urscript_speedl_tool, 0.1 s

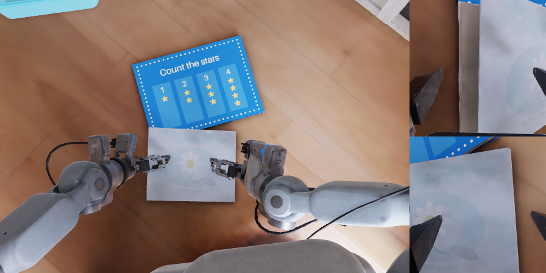R 58 1381 191, -37 85 38, 91 40 -2, 94. L -130 1380 198, 40 86 31, 91 -41 -2, 92. Camera 1438, 0 98 18, 100 0 0

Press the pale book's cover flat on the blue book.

speedl(in_tool([-0.033, 0.007, 0.037, 0.00, 0.00, 0.00]), a=5) # right
rq_move(24) # right
speedl(in_tool([-0.035, 0.004, 0.040, 0.00, 0.00, 0.00]), a=5) # left
rq_move(26) # left
